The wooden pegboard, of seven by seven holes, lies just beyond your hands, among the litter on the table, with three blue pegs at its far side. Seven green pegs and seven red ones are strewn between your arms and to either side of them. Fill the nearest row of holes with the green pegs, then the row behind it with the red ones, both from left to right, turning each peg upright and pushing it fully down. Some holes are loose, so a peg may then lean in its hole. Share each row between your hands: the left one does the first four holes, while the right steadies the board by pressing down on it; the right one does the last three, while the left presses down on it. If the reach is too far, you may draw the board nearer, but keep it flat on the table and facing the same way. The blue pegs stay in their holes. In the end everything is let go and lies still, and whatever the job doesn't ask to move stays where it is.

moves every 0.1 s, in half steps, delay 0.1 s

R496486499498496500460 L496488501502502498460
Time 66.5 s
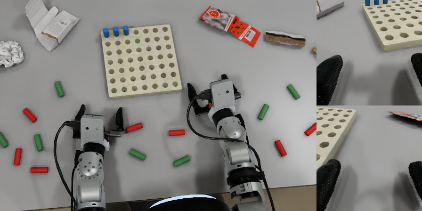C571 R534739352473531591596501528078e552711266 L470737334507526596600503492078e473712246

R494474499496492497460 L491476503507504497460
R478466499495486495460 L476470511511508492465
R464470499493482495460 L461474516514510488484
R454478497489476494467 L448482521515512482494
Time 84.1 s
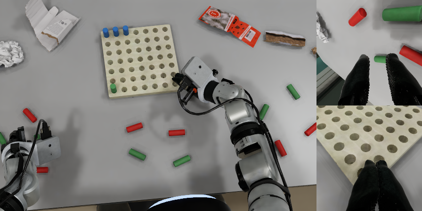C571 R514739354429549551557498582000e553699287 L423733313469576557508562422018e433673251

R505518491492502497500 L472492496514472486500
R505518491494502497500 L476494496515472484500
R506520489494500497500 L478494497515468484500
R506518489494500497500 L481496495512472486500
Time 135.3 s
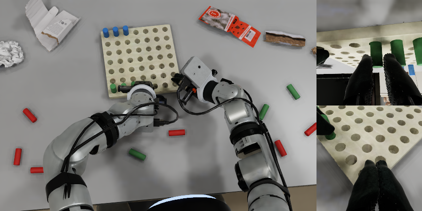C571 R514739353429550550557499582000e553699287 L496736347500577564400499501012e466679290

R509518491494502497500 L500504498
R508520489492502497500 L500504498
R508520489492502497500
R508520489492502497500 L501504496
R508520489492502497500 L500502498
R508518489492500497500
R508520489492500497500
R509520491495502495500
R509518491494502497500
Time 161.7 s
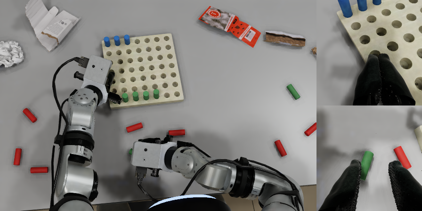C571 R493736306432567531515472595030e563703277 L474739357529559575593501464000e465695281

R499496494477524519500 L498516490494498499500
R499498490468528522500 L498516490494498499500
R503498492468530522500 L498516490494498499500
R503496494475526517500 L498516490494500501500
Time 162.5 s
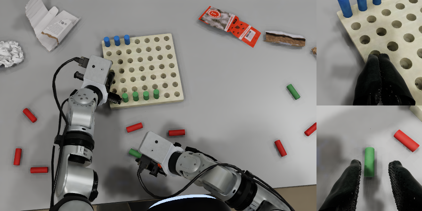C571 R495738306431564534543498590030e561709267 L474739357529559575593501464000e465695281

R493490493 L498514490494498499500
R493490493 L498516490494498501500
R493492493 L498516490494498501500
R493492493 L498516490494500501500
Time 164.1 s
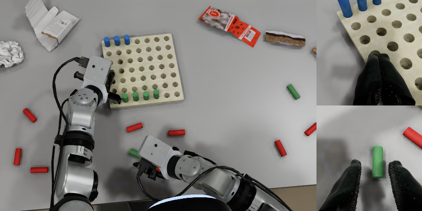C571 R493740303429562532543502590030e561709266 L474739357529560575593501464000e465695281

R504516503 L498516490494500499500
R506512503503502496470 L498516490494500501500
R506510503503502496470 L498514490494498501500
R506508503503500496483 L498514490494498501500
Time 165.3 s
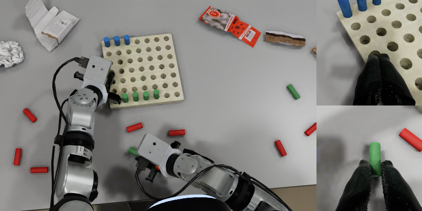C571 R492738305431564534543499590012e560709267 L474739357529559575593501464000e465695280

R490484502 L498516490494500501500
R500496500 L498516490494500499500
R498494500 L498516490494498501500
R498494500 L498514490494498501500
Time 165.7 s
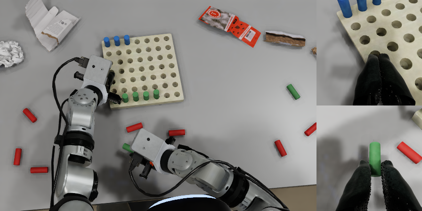C571 R490736306431564534543499590012e556710269 L474739357529559575593501464000e465695280

R496494499 L498516490494498501500
R498496500 L498516490494500499500
L498516490494500499500
L498514490
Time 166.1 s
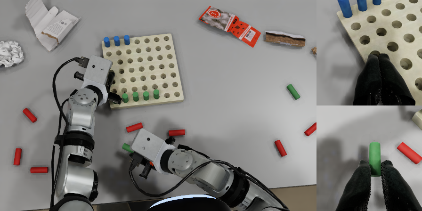C571 R490735306430564533543500590012e556710269 L474739357529559575593501464000e465695280

L498514490494498501500
L498512490494498501500
R500500502535472485490 L498514490494498501500
R500500500567444470490 L498514490494500501500
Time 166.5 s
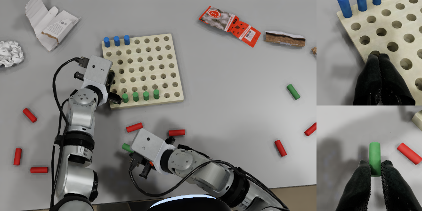C571 R490735306430563533541498591012e557708271 L474739357529560575593501464000e465695280

R498500500591422459490 L498516490494500499500
R494502489591416457490 L498516490494500499500
R494504487594416455490 L497512491
R499508490594416453490 L497512491494498501500
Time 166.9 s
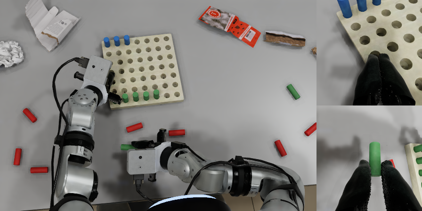C571 R490734307430563534494447585012e563699283 L474739357529559575593501464000e465695280

R499508492594416453490 L497512491494498501500
R503510494596416454490 L497514491494498501500
R515508510568442453490 L498516490494498501500
R525504524541466454490 L498516490494500499500
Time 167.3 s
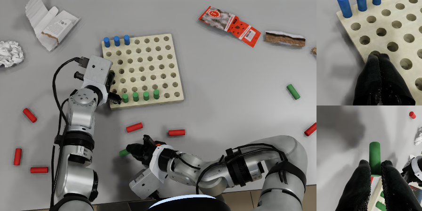C571 R489734305430563533445423531012e561688293 L474739357529560575593501464000e465695280

R534494543525486455490 L499514490
R538488556522488459490 L498514490
R541486565520488459490 L497512491
R542486569520486459490 L498514490494498501500
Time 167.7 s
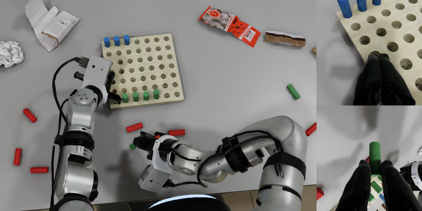C571 R494733311443575535423437510012e558678299 L474739357529559575593501464000e465695281

R544486571519486456490 L498514490494498501500
R544484573519486456490 L498514490494498501500
R541482575518486458490 L498516490494498501500
R543480577520486459490 L498514490494498501500
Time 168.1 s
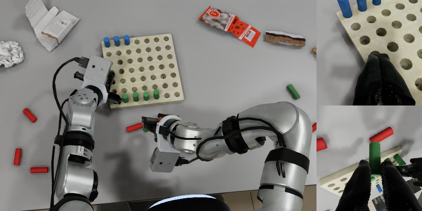C571 R500730321459583537409458494012e557667301 L474739357529560575593501464000e465695280

R541480577520488461490 L498514490494500499500
R538478574519488464490 L498516490494500499500
R529480565517490470490 L498516490
R525480562516490472490 L497514491
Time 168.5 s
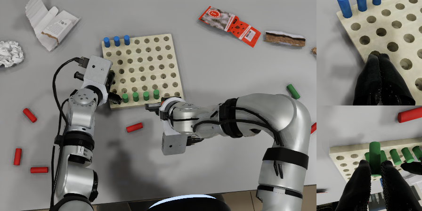C571 R506728330475588541404481482012e554660302 L474739357529559575593501464000e465695280

R522484558516492476490 L497512491
R520486556515494480490 L497514491494498501500
R514486543512498490490 L497512491
R509492536511498494490 L498514490494498501500
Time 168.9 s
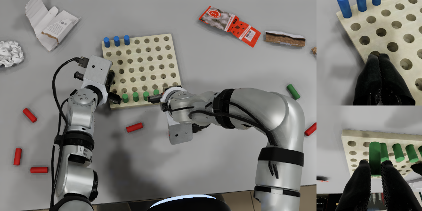C571 R509728336484589543403495475012e550658302 L474739357529559575593500463000e465695281

R505496533511500494490 L498514490494500501500
R505494533511500496490 L498514490494500501500
R506498527509502497490e502512500 L498516490494498501500
R507500523508504501490 L496514489
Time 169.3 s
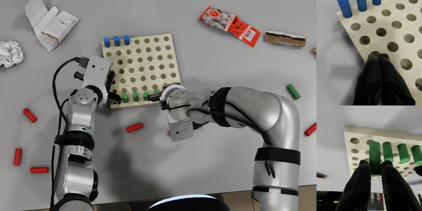C571 R510729338486588545404499473012e549659302 L474739357529560575593501464000e465695281

R502496525508504501490 L496514489494498499500
R502492529510504501490 L498514490494500501500
R502494529510504501490 L498514490494500499500
R501496522508504503490 L498516490494500499500
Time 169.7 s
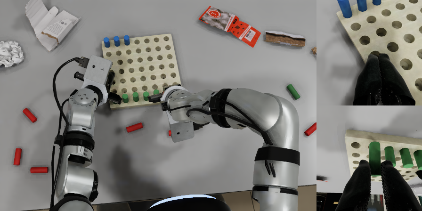C571 R510731338487589544404499473012e549661302 L474739357529560575593501464000e465695280

R500494524508504503490 L497514491
R503492523508504501490 L497514491
R502490525508504501490 L497512491
R503488523508504501490 L497512491
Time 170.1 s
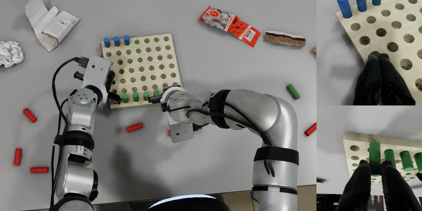C571 R510733338486589544404499473012e549662302 L474739357529559575593500463000e465695281

R503488523508502501490 L497512491494498501500
R503488523508502501490 L498514490494498501500
R503488523508502501490 L498514490494498501500
R503490519506504501490 L496514489494498501500
R502492510 L496514489494498501500
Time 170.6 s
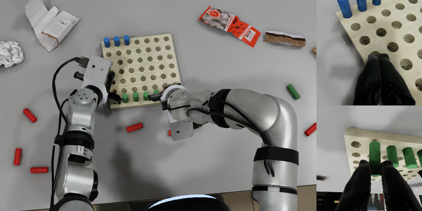C571 R510732340487588546404499473012e549662302 L474739357529560575593500464000e465695281

R501494506 L498514490
R499494504 L496514489
L497514491
L497514491
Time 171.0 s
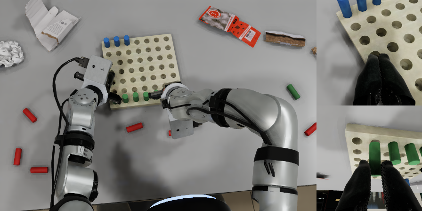C571 R510731340486587547403499474012e549662302 L474739357529560575593500464000e465695280

L496516489
R500504502 L497512491
R498508502 L497512491
R498512502 L497514491
R498516498 L497514491
R500514498 L497514491
R500514498 L497512491
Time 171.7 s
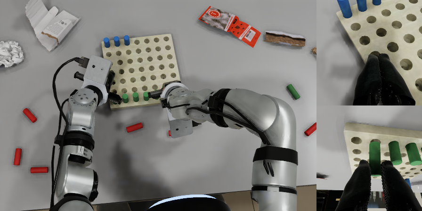C571 R510732341486587548403499475012e549663302 L474739357529560575593500464000e465695280

R500512498 L497512491
R500512500 L497512491
R500512500 L497514491
R500514498 L498514490
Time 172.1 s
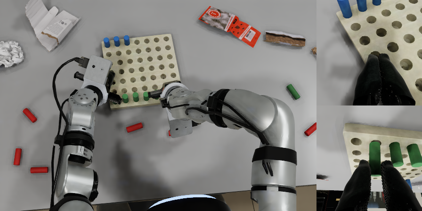C571 R510733342486586548403499475012e548664302 L474739357529560575593500464000e465695280

R501516496506498499490 L497514491
R501518494514498500490 L497514491
R499520492522498503490 L496516489
R499518492526500504490 L497512491
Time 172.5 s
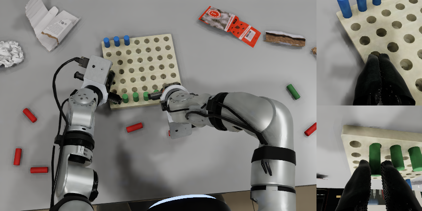C571 R510735342485584553403499474012e548666302 L474739357529560575593500464000e465695281

R497512493518500503490 L497512491
R497506495508498501490 L498514490
R497504495 L498514490
R499504496 L498514490
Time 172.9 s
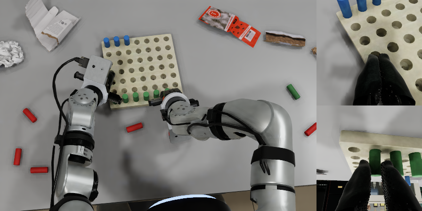C571 R509736341484578560403500475012e549669302 L474739357529560575593501464000e465695281

R501504496 L495514491
R501504496 L495514491
R501504496 L498514490
R501504496 L497512491
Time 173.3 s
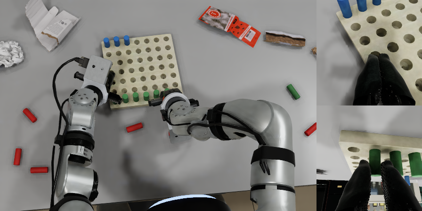C571 R509736341484578561403500474012e549669302 L474739357529560575593500464000e465695280

R501504496 L497514491
R500504498 L498514490
L497512491
L497514491
R499502496 L496516489
R501502496 L497512491
R501502496 L497512491
L498514490
R500500500500502500514 L498514490
R500500500500502500506 L498514490
R500490500 L497514491
R498478502 L497514491
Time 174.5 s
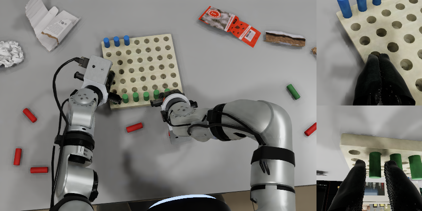C571 R510737341484578560403501474019e549669302 L474739357529560575593501464000e465695280

R497466504 L498516490
R497458504 L497512491
R504458503499508506500 L497512491
R512462500497514510500 L497514491
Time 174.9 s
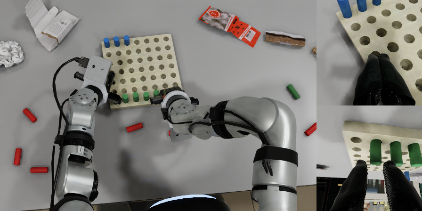C571 R510732341485578561403501474018e551666302 L474739357529560575593500464000e465695281

R536470499495526518500 L497514491
R555470500495536521500 L497514491
R569478498496538524500 L497512491
R574484495496534524500 L497512491
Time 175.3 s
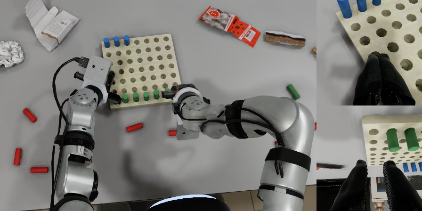C571 R518728341488578561401492490018e558663301 L474739357529560575593500464000e465695281

R559490495497526520500 L497512491
R559490497497526522500 L498514490
R561494495497528522500 L498514490
R559494497497526520500 L496514489
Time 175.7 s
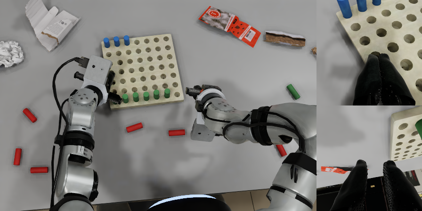C571 R531727340490579561402481508018e568662297 L474739357529560575593500464000e465695281

R557496498499524522500 L496514489
R563496499498526524500 L498514490
R559498499499524520500 L497514491
R557498500499524522500 L495514491
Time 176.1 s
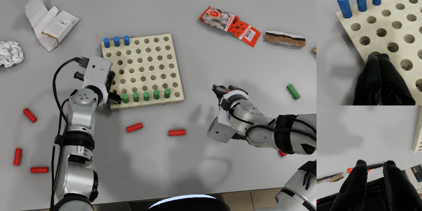C571 R544727340491579561408471525018e576662291 L474739357529560575593501464000e465695280

R563500499498526524500 L497514491
R557500500499524520500 L497512491
R558500503499526522500 L497512491
R564502501498528524500 L497512491
